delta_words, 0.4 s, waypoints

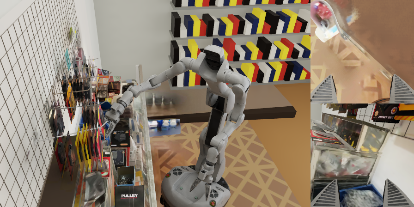R -357 1151 1356, -49 26 -83, -86 -27 42, 95. L 308 1627 1230, -29 87 -40, -78 2 62, 119. Base. Camera 1446, 0 56 83, 100 0 0

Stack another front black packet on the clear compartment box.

R right 18 up 57 away 37 tipnear 13 cw 17 tipleft 10 open 1 L right 0 B500500500
